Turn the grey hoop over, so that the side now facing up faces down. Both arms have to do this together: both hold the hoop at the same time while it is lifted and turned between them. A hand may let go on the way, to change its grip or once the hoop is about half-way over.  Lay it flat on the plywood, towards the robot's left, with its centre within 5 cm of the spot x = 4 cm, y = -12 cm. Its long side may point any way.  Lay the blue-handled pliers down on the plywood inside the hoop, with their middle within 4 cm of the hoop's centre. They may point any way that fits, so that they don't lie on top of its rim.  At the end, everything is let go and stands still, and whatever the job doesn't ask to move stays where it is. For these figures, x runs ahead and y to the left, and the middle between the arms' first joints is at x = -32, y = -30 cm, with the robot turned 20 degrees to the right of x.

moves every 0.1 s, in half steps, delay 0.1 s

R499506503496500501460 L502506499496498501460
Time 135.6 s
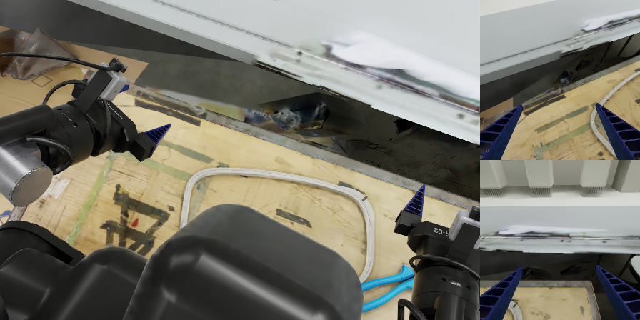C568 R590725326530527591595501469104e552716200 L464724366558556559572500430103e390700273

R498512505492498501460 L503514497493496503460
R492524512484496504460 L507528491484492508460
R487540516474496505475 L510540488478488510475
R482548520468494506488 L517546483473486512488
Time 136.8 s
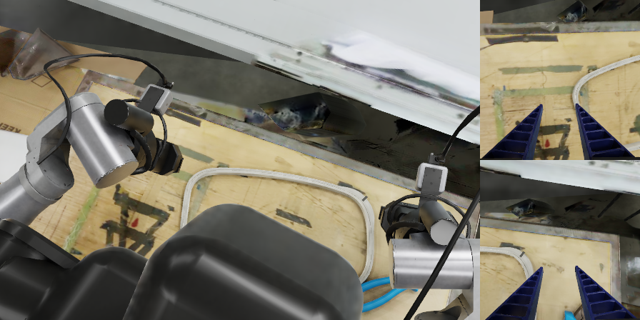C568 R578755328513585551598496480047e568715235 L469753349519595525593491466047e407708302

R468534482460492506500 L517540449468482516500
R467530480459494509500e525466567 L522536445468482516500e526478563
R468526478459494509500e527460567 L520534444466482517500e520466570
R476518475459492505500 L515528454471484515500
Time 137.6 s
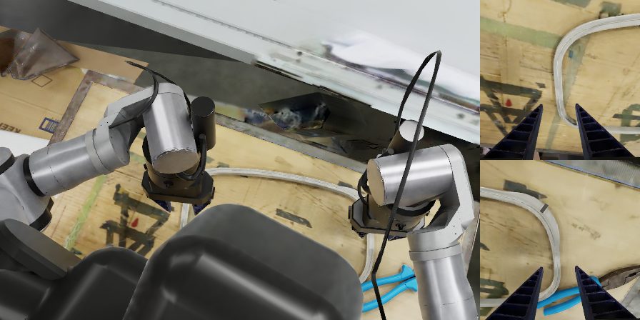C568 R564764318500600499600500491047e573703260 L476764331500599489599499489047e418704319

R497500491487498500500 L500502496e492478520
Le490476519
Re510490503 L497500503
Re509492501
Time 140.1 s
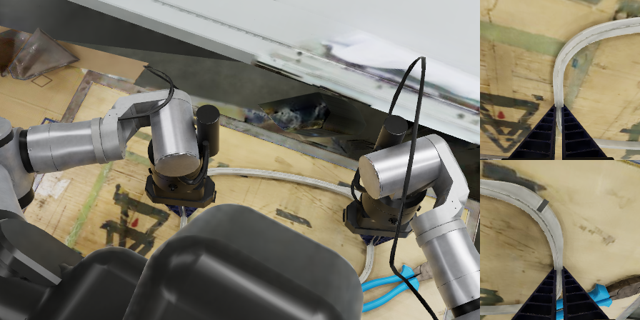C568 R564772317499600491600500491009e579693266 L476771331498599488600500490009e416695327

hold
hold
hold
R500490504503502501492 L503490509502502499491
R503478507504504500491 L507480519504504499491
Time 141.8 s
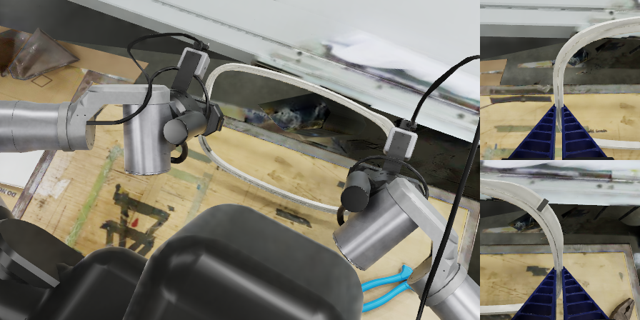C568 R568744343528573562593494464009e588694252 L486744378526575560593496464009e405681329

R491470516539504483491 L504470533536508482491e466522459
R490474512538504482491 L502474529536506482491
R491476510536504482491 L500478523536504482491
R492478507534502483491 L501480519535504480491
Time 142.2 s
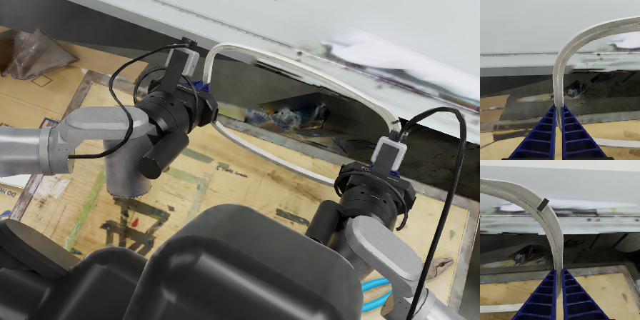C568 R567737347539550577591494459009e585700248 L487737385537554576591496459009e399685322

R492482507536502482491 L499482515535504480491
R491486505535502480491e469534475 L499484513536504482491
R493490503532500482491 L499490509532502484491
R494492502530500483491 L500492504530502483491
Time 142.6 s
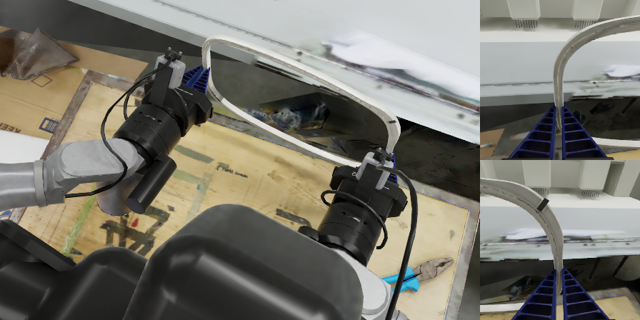C568 R567731349546518587589493454009e580706244 L488731390545521587589495455009e396694310

R494496502523500487491 L499496503523500487491e510546447
R496504501512498491491 L498502501512500493491e511534462
R498500501505498496491 L500500500505500496491
hold
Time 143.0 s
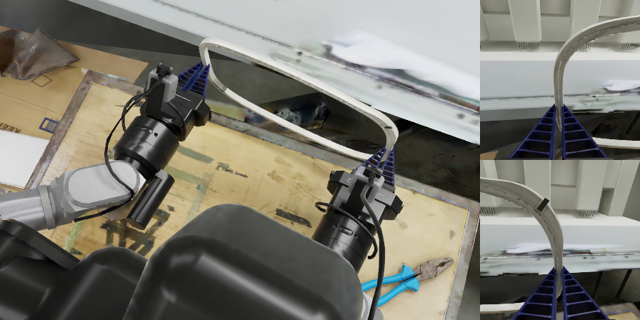C568 R567730349547504588588493453009e577708243 L488730391547507588589495454009e398701302

hold
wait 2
R499496503502500495491 L503502501503500497530
R500490506505500492491 L504502505505500492530
R507480512512498485491 L496512495493498494522
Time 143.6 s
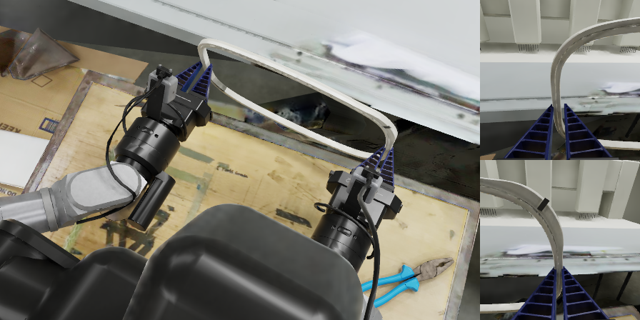C568 R566729350547501588588491454009e577708244 L489730391547503588588492453033e398702301

R513466519515496477491 L489520487484498497505
R513466519514494475491 L484520474472498500500
R513464517516490475491 L474526465463498503500
R513466517516488475491 L467522474461498504500
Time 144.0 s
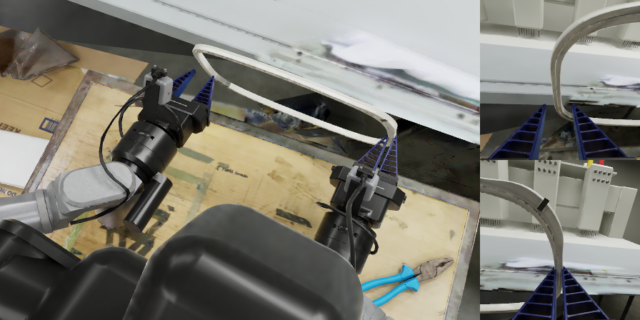C568 R567722353540483590589483458009e579706245 L485736386546522586589482457038e394697302

R512468515514486475491 L456526486461498504500
R507468514513484478491 L449526489463496503500
R507470512513484478491 L444532482463496503500
R503472509513482478491 L449532472464496501500
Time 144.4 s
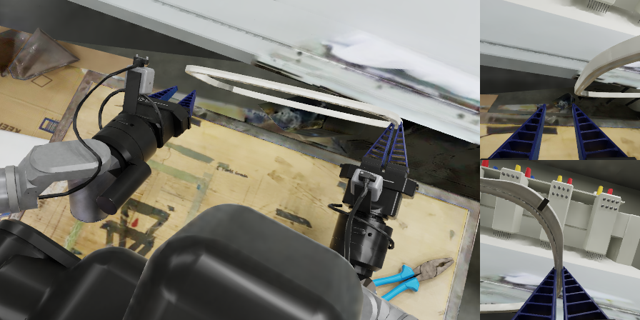C568 R567716356527470592590474465009e583703246 L476742382543545578590473466038e388685308

R503474509512480481491 L454530468466496500500e477438507
R501476508513480482491 L471518468466496500500e486442514
R498476505513482482491 L484508470466496500500
R494480502509482484491 L492496473469498497500
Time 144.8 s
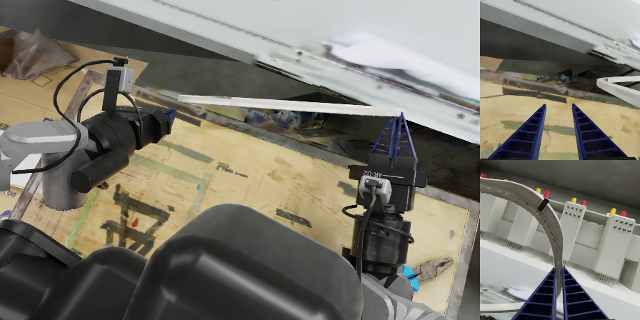C568 R566711357505458591590464478009e587698248 L468748374541567563591464479038e384669312

R494480502510480486491 L489492476469498497500
R494482500510482488491 L484492474469498497500
R493486498510484488491 L481494473471500498500
R491488493508484488491 L495496463472500500500
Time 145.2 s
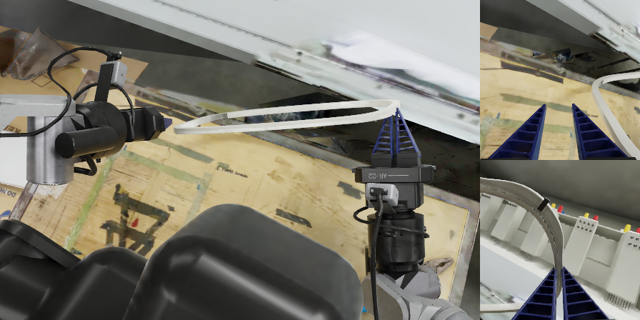C568 R562708357488453587590457489009e589695249 L466747367543578545590457490038e385655317

R491490493507486491491 L514492456473502497500
R492492490506488493491 L536486453475504496500
R489494487506490493491 L548482457476506498500
R490498485505494496491 L547484461475508496500
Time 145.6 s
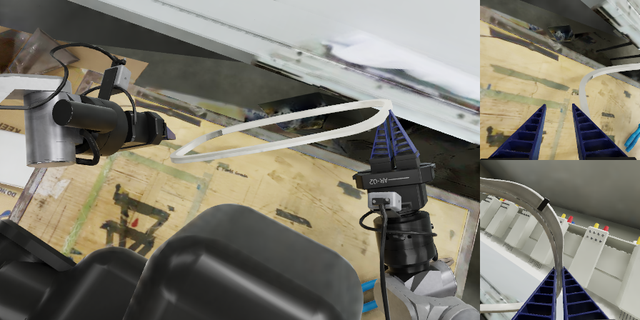C568 R559708355476451584588452497009e590693251 L472745357545585527589454497038e387650320

R493500486503496497491 L538488471478508498500
R498500488 L516496486485506501500
R500500489 L504498494490506502500
R502498493 L497502499494502502500
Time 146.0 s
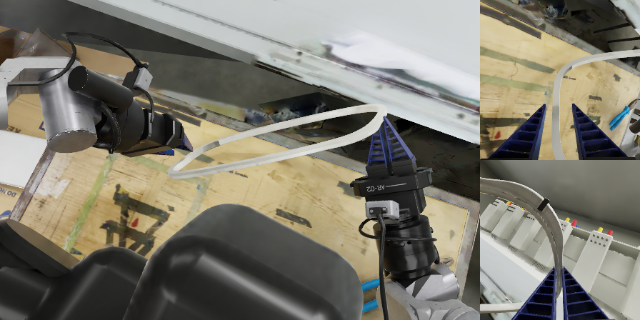C568 R557708352474450583587451498009e590693250 L477743352547587514588453499038e389653322

R503498497
R506496500
R506496500
R506496500
R504496499
R504496499
R504498500
R504498500
R504498499
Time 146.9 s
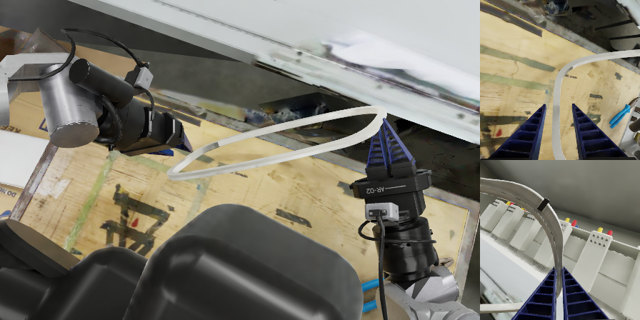C568 R557708352474450583587451498009e590693250 L477743353547587513588453499038e389654323

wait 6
L504512494500500500496
L509524490
L512530485499500498491
L512528487499500498493
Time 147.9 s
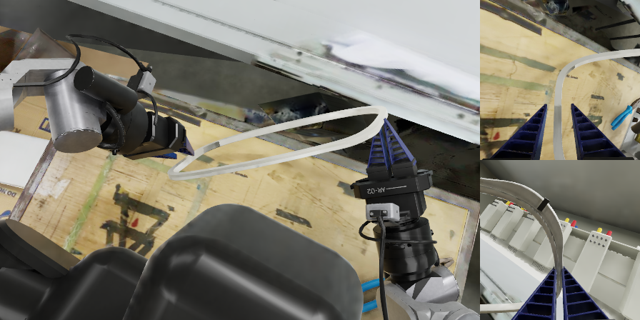C568 R558708352474450583587451498009e590693250 L479747352547587514588453499032e390657323

L507520489498500501490
L504512492498500501493
L502506499500500500474
L502502499500500500477
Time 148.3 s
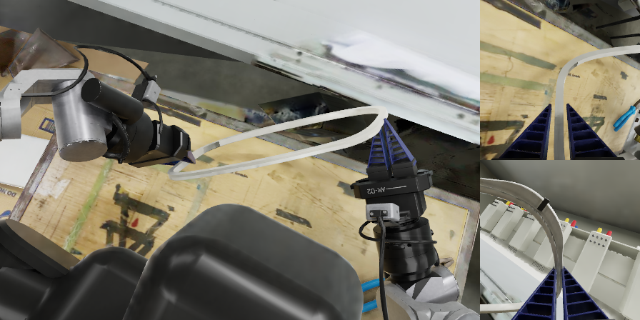C568 R558708352474450583587451498009e590693250 L480750350547587513588453499016e390660323

L500500500500500500491
L500500500500500500491
L500500500500500500491
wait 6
R500504496500500500533
R503508490500500500533
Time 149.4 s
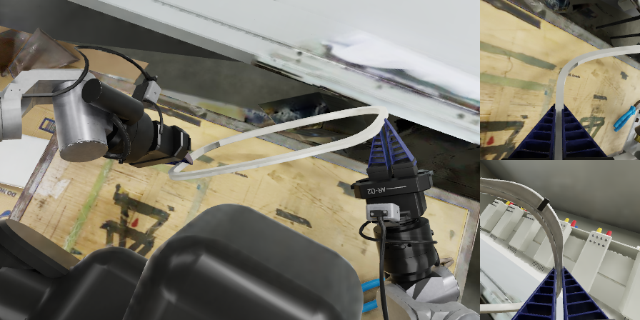C568 R558708352474450582587451497016e591693249 L480750350547587513588453499010e390661323

R517520472499502503525
R529530457497504503507
R553528454489510511500 L495500504504500500491
R574514458484518519500 L488502509507502502491
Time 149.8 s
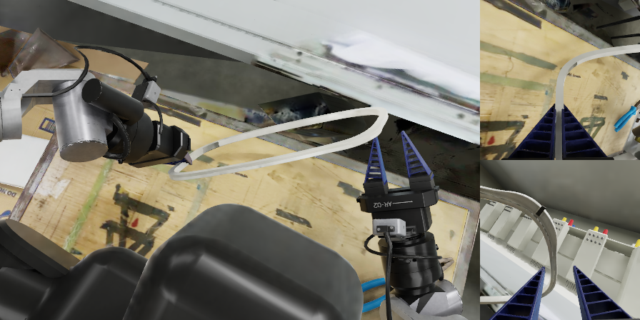C568 R564712345479451584589455495041e592693244 L479750351547587515588453499010e390660323

R577508471481524524500 L471506513515502505491
R570508482478526527500 L457506522524502508491
R554516495478526527528 L449508519525502510491
R540526500478528527528 L447510518525504510491
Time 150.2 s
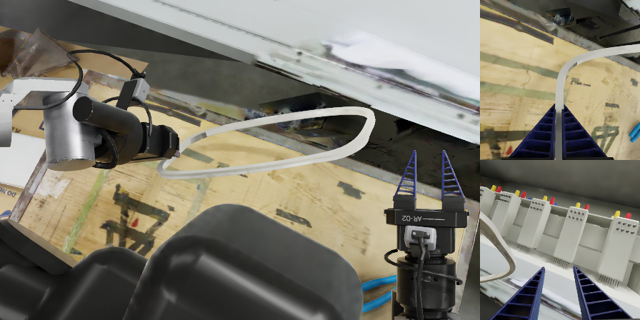C568 R580714341505463593594470482053e597690236 L471752356542586528591459491010e387657320

R532534499479528529516 L444514515527504509491
R530536495479526529500 L440514512527502509491
R526542490479526529500 L439516503525502510491
R523544487479528529500 L437516504525502510491
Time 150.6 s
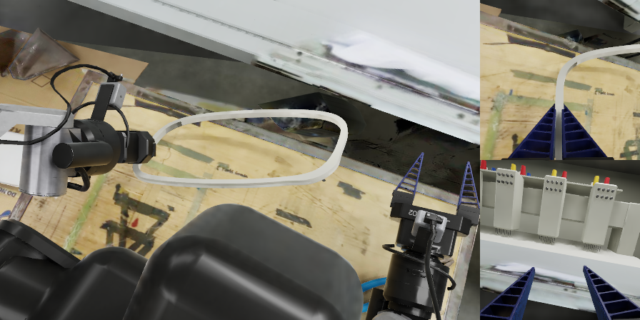C568 R586720340528479594593483468069e596691233 L460754360537582543593467482010e384655315

R518548480479528529500 L436520500525502510491
R516546475479528529500 L433520497525502510491e468528437
R512550468478528527500e481526488 L429522492525502510491e466536421
R506550466478526527500e479528489 L423522494527500509491
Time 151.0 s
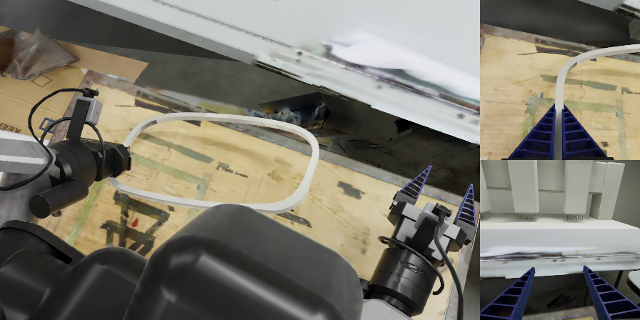C568 R591731336550502587587495450069e594695232 L447757361534574558594478473010e379658304

R503556456479528529500 L426526489527498509491
R498552454481528529500 L422526486527498509491
R488554451479528529500 L423526482525500510491
R487552447478528527500 L418528481523500511491
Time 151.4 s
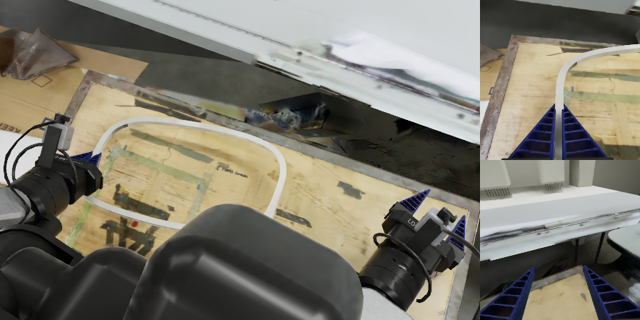C568 R591743325565530570572503431069e588702231 L431762358530560574594492468010e375670280

R477550444478528527500 L435530486518498508491
R473550440478528527500e453542490 L448532487513496506491e537560399
R465548436481528529500e444546482 L474526495508498504491e533550434
R463550429479530529500 L482526498
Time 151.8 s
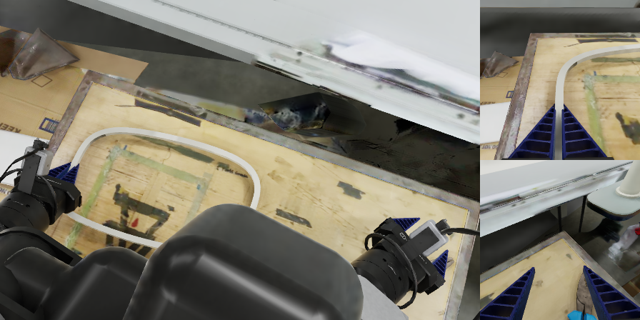C568 R586754312569553549555504417069e579709231 L421769355527554580595500468010e379680262

R457542435480528527500 L498514505
R456536440481526524500 L500512504
R467526457485518518500e415544468 L501506502
R479520465490514514500
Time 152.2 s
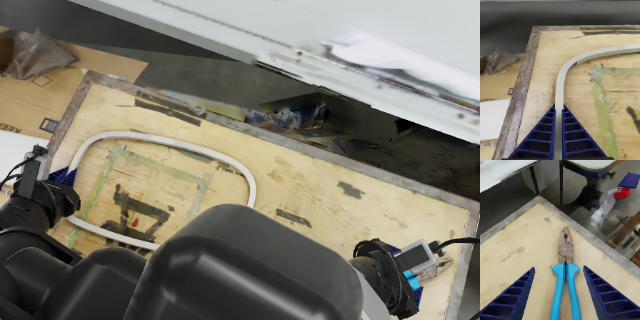C568 R577761301565570529540500408069e568716229 L421771356527553580595500468010e381683259

R491510482496506506500
R498504494
hold
hold
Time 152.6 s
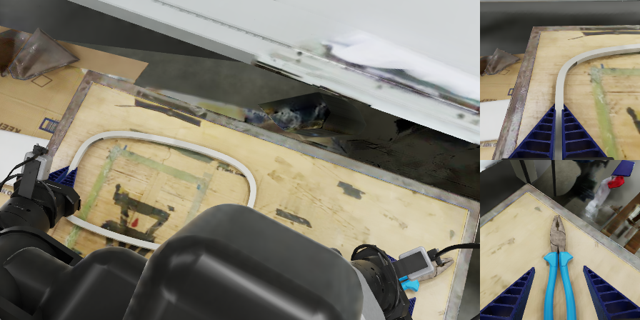C568 R576762299564572526537500407069e561719226 L421771356527553580595500468010e382684259

R501522502500498500495 L498500501500500500527
R501542504500498500495 L498500501500500500527
R500544496498500501491e475508479 L500492500500500500520
R499534496498500501493e469508480 L502486499500500500505
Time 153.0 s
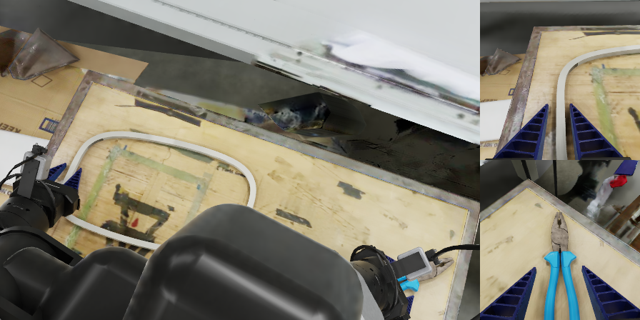C568 R577767300564572527539500408062e560719225 L421771356527553580595500469035e381682259

R498526494498500501484 L500470500
R500516496500500500487 L497460499
R499508498500500500460 L489448504
R499504498500500500460 L482442509
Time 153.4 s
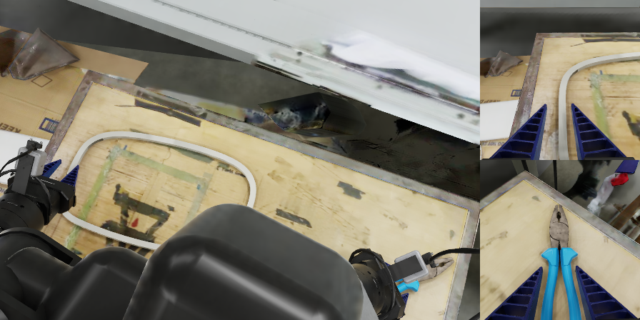C568 R577771299564572527538500408034e557720222 L419763356527553580595500469036e378676261

R497502499500500500466e480504492 L488462507
R497494499500500500467e478506493 L491468503e495476493
R499488498500500500467 L489464504e497472491
R501484502 L488462507
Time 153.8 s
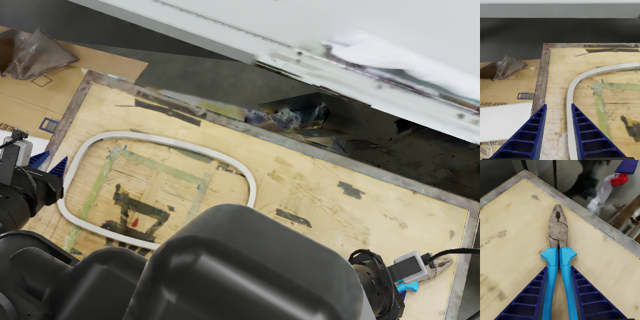C568 R576770299564572527539500408034e555720222 L416756357526553580595500469036e376669260

R501486502 L491474503
R501482504 L498488501
R501478504e483504500 L503496501
R502478506e478504499 L504498500
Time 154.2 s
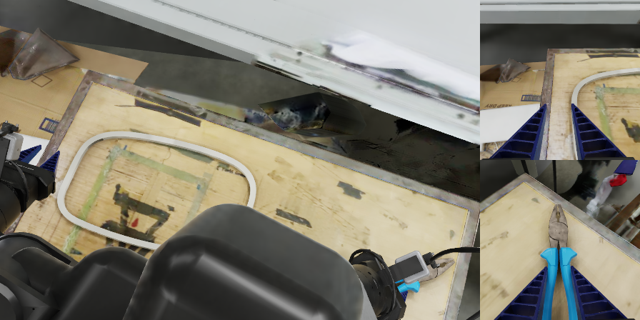C568 R576766299564572527539499408034e554720222 L415753358526553580595500469036e376666260

R500486500
R500488500
R501488502 L503498501
R501488502 L503498501
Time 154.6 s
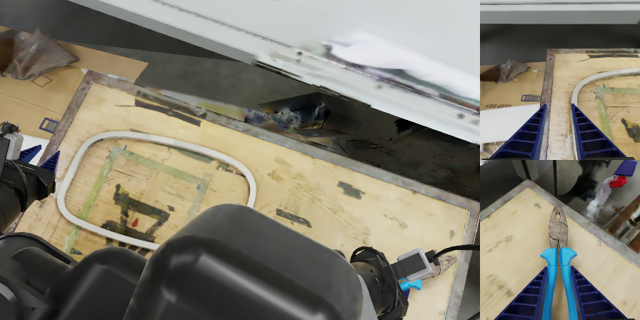C568 R576764298564572527539500408034e552721221 L415753358526553580595500469036e376666260

R501486504e484504502
R500488504e481504501
R498494501
hold
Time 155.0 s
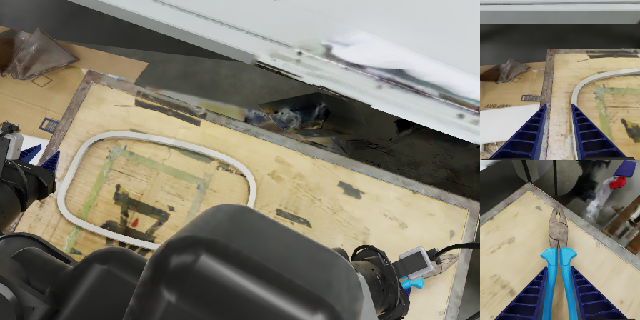C568 R576762299564572527539500408034e550721221 L415752358527553580595500468036e376666260

hold
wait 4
R492500507500496500490
R484498514500490500490
R461496532500474500490
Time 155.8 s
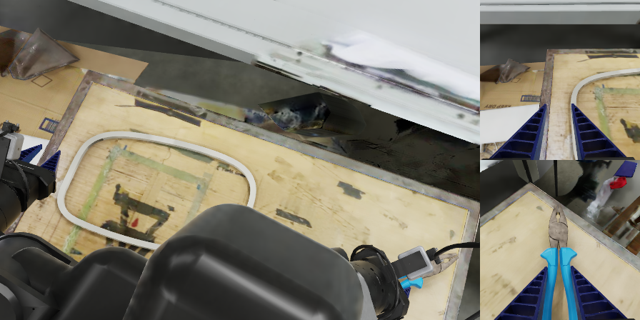C568 R576762299564572528540500408034e550721222 L415752358527553580595500468036e376666260

R443494547501462502490
R430496554501458502490
R427494555502456499490e501500508
R420496553502454499490e502500510
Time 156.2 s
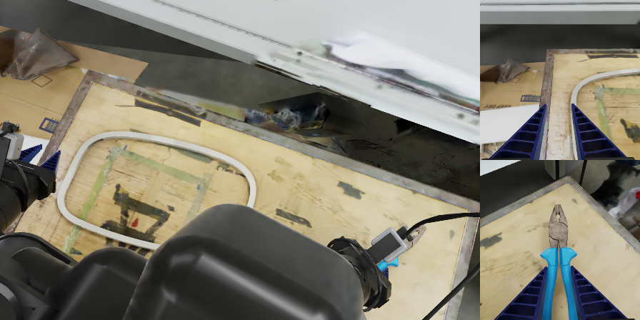C568 R562761310552572546566500425034e552721223 L415752358527553580595500468036e376666260

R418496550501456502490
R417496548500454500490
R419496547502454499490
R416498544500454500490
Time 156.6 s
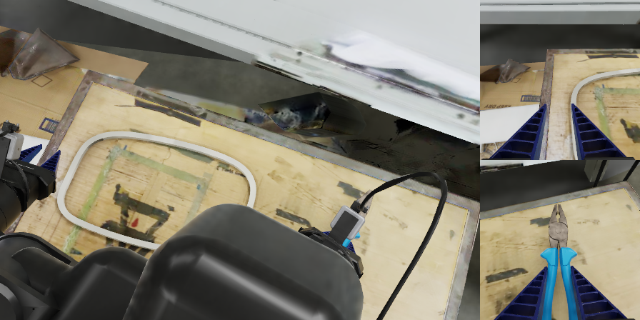C568 R547761319536572559585500447034e553721226 L415752358527553580595500468036e376666260

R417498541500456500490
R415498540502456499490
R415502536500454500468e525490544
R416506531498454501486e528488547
